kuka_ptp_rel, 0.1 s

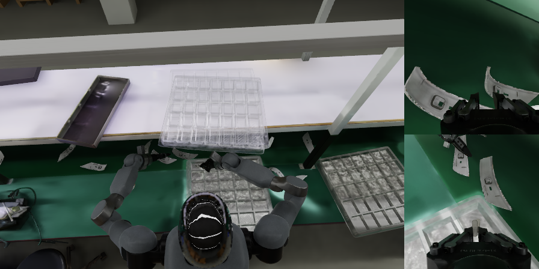R joints -13 54 -50 86 51 -35 -12, 549 -3 69, 35 55 -76, 86 -52 2, 9. L joints 29 -48 17 -58 -77 40 18, 661 212 49, 50 -57 -65, -22 -81 55, 24. Camera -137 3 1429, 56 -2 -83, -6 -100 -2

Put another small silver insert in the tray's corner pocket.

R: PTP_REL {A1 -0.99, A2 2.04, A3 0.56, A4 -1.64, A5 0.06, A6 0.26, A7 1.50}
R: GRIP(0.0)
L: GRIP(23.7)
